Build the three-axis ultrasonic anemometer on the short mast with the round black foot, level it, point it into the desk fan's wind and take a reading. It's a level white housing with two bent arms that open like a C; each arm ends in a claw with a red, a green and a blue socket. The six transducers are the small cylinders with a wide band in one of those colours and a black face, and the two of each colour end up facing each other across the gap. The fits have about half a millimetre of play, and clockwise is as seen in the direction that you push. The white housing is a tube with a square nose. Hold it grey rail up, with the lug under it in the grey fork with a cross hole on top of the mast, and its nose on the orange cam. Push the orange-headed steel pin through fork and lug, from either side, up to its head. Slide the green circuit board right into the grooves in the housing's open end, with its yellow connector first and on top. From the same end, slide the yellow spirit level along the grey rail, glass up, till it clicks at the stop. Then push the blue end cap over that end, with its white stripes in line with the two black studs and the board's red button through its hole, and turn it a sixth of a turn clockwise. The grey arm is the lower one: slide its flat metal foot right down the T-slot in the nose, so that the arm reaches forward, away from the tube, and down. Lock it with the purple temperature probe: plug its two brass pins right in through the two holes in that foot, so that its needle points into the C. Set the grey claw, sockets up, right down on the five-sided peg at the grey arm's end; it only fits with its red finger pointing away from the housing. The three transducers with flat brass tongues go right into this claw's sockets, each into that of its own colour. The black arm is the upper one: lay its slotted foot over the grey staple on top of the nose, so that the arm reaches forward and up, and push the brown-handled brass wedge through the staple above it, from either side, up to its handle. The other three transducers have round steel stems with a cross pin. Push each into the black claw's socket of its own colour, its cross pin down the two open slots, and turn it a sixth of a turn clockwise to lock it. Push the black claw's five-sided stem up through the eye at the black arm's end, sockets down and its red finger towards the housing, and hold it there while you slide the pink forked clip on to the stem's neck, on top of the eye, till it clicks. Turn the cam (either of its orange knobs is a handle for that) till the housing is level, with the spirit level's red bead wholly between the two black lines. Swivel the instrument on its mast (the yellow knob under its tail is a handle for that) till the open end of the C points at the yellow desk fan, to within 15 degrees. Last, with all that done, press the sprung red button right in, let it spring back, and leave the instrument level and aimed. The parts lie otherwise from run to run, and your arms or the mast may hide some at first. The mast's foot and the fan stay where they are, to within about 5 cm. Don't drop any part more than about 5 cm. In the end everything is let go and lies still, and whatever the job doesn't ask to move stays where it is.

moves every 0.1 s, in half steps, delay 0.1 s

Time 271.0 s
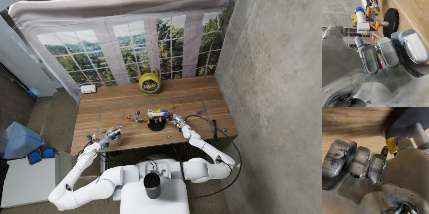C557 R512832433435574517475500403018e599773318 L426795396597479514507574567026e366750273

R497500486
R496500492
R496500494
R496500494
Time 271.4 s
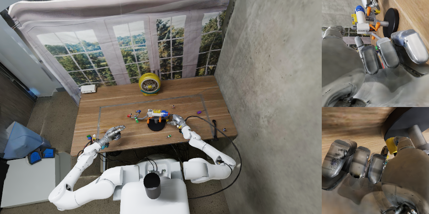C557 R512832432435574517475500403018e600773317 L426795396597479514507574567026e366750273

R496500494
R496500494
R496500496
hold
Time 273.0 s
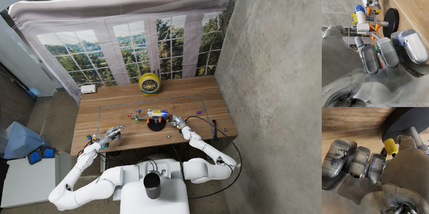C557 R512832430434573516476499403029e601771317 L426795396597479514507574567026e366750273

R536456496
R554464507503494486500
R569476520506488472500
R553484521505492478500
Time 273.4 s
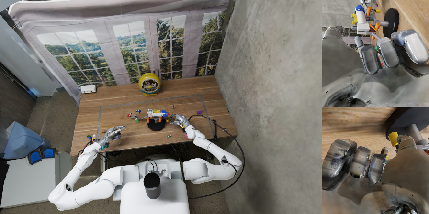C557 R520827429438577513479500402029e606764316 L426795396597479514507574567026e366750273

R551482525507490476500
R557486523506486470500
R570484532508486464500e509472509
R568488530506486464500e506482506
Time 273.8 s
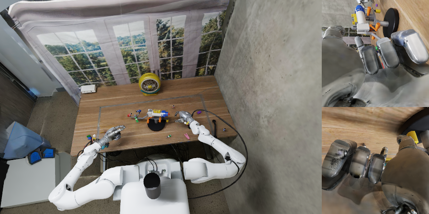C557 R531825433453587512488507401029e609756318 L426795396597479514507574567026e366750273

R562488532506486466500
R562488534508486466500
R560488534508486464500
R558498528506484464500
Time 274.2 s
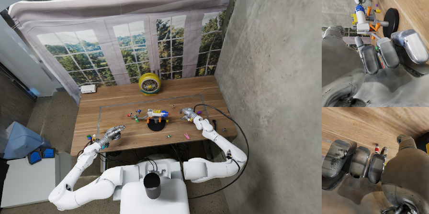C557 R543824439474596512501513401029e610753321 L426795396597479514507574567026e366750273

R554500527506484466500e495506514
R556502529506486466500e491514513
R552500533506486466500
R552498535506486466500
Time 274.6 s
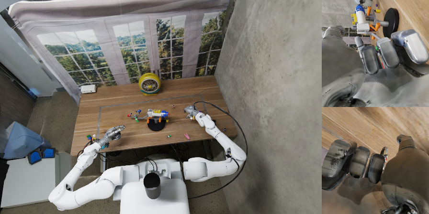C557 R555826443498599514516514402029e609753323 L426795396597479514507574567026e366750273

R552504533506486466500
R552512529504486466500
R552516529504486466500e487514521
R554516531506484466500e487516521
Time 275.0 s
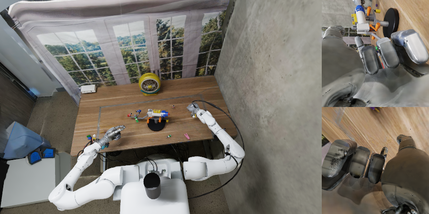C557 R566827449521596519529512405029e608753328 L426795396597479514507574567026e366750273

R554518533506484468500
R554514535506488470500
R533512520503492482500
R523512515501492486500
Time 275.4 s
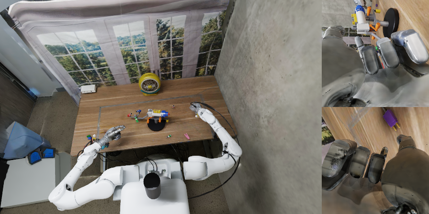C557 R577831455539589525540508409029e606755331 L426795396597479514507574567026e366750273

R527512516501492484500
R527512516503494484500
R519510511503494488500
R515510509500496492500
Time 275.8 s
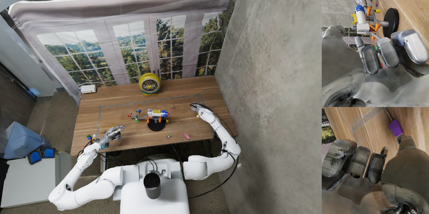C557 R582833457547584528545505411029e605756334 L426795396597479514507574567026e366750273

R510506507500498494500
R506506506
R502510504
R504514502
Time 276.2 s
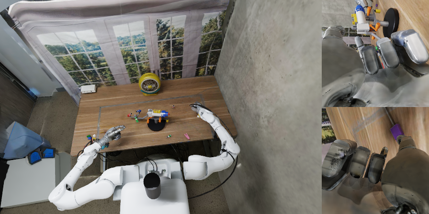C557 R584835458549582529547503412029e604756335 L426795396597479514507574567026e366750273

R504514502
R504512504
R502506504
hold
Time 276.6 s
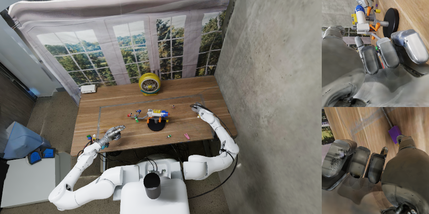C557 R585838459550582529546503412029e603757335 L426795396597479514507574567026e366750273

hold
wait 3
R504524506500504502500
R509548513502506502500
R511552511
